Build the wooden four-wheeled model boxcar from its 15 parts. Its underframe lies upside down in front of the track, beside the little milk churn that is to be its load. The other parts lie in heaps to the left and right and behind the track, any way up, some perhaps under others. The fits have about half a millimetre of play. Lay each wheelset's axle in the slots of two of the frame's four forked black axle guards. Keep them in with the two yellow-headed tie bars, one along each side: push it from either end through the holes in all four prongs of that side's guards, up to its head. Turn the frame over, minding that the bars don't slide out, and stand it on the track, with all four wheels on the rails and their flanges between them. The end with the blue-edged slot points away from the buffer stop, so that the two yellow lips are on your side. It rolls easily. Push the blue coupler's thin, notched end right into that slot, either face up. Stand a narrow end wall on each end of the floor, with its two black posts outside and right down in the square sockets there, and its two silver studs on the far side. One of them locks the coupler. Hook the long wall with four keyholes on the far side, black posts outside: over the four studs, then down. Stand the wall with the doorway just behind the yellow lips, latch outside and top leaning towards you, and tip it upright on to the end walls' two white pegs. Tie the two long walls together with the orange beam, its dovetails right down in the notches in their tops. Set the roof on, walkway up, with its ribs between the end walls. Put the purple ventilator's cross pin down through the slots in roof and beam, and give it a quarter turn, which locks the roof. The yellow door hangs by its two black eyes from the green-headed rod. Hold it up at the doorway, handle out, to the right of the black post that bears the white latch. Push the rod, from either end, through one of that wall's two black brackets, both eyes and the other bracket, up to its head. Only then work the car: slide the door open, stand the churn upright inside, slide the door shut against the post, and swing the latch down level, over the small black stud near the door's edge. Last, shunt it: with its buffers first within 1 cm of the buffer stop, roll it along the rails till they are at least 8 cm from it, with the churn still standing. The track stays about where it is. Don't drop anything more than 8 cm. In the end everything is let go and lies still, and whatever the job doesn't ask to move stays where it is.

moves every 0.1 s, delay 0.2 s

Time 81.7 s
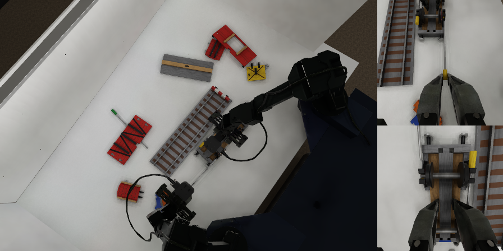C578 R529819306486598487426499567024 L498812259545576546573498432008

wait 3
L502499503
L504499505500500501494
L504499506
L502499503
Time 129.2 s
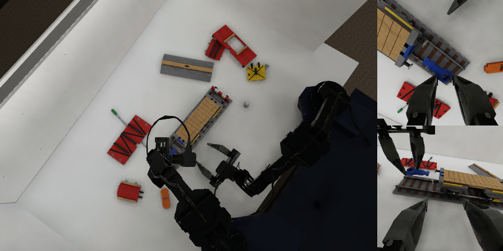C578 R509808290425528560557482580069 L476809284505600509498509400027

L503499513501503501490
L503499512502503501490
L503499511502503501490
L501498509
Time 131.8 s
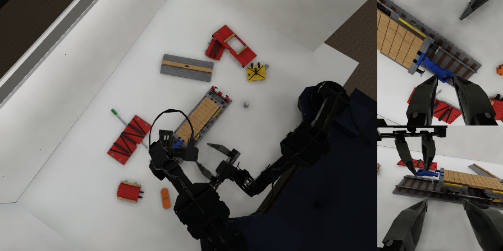C578 R509808290425528560557482580069 L478810290507599510492510401027

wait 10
L501501499
L501501500500499499490
hold
hold
hold
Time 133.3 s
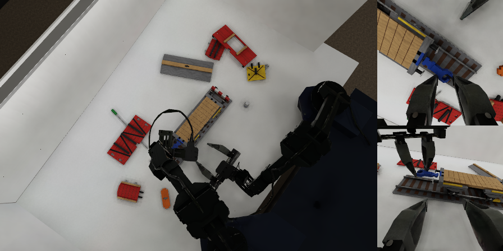C578 R509808290425528560557482580069 L478810290508599510493510401027

hold
L502500502
L502499504
L504499505
L504499507
L505499508
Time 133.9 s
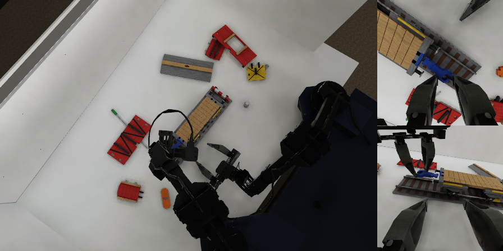C578 R509808290425528560557482580069 L478811290508599509493510401027

L505499508
L506499508
L505499508
L504499507
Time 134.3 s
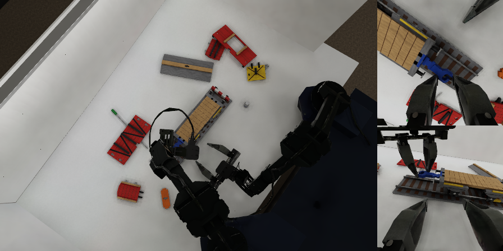C578 R509808290425528560557482580069 L480811291508599509494510401027

L503500506
L502500505
L502500505
L502500505
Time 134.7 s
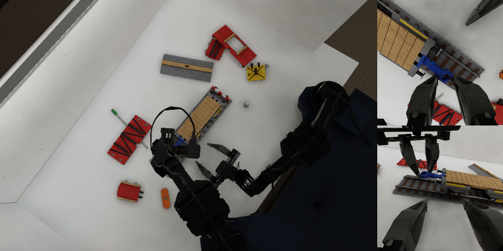C578 R509808290425528560557482580069 L480811292509599509493510401027

L501499505
L501499505
L500499505
L502499503499499502490
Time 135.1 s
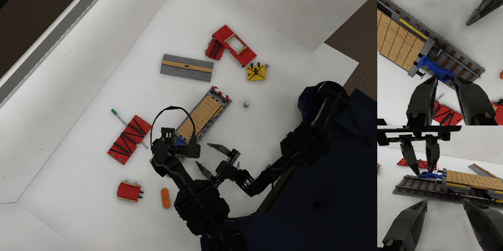C578 R509808290425528560557482580069 L480811293509599509493510401027

L503497502498498503490
L505497502497497503490
L505496502498497503490
L504496502
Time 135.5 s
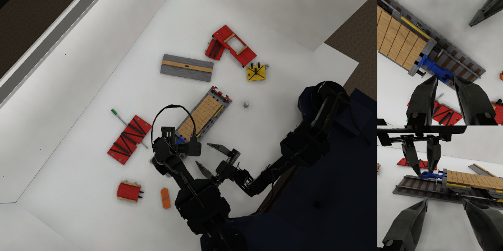C578 R509808290425528560557482580069 L481811293506600507497507400027

L503497502
L503497502
L503497502
L503497502
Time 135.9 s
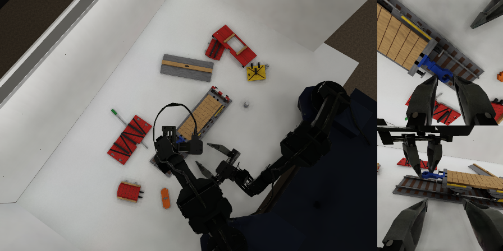C578 R509808290425528560557482580069 L481811293505600506499506400027

L502498502
hold
hold
hold
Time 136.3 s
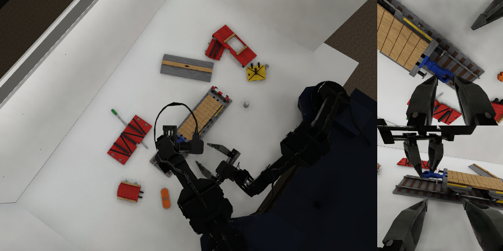C578 R509808290425528560557482580069 L481810294504600506498506400027

L503498500498498502490
L504497501496495504490
L504496503496495505490
L505496505497496505490
L505497506498499503490
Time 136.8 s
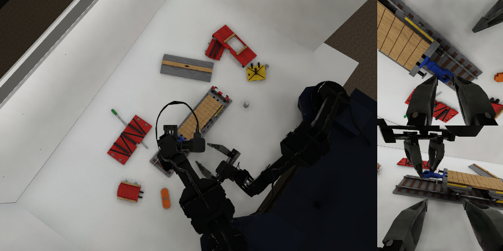C578 R509808290425528560557482580069 L482810293501600503503503400027

L505499507
L505499509
L503500509
L501500507
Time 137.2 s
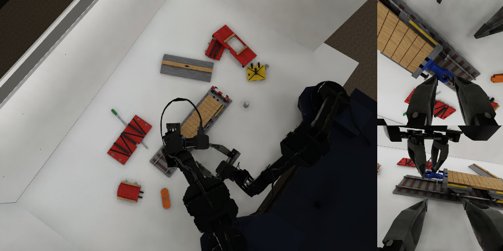C578 R509808290425528560557482580069 L484809294498600500505501400027

L501501506
L500501505
L500501504
L499500504
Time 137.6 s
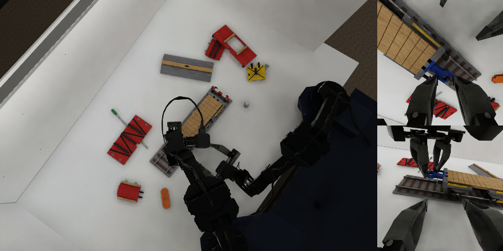C578 R509808290425528560557482580069 L485809295497600500505500400027

L500501504
L500500503
L500500502
L500500502
hold
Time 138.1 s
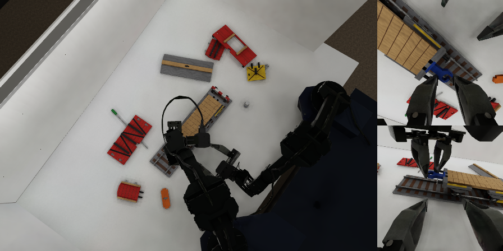C578 R509808290425528560557482580069 L484809296498600500505500400027

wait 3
L500500501500500500514
L500500501500500500510
L501500501500500500507
L499501497
L499501497
L498500498
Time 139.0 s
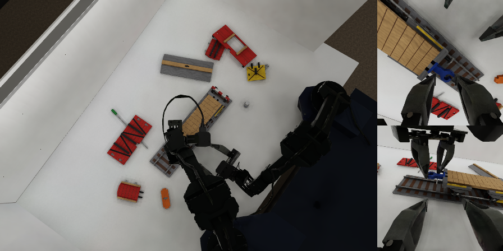C578 R509808290425528560557482580069 L485809297497600501504501400037

L498500498
L499500498
L499500498
L499500498
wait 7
L500485499
L501470499
L500473501
L499476502503495500500
L498476503505490498500
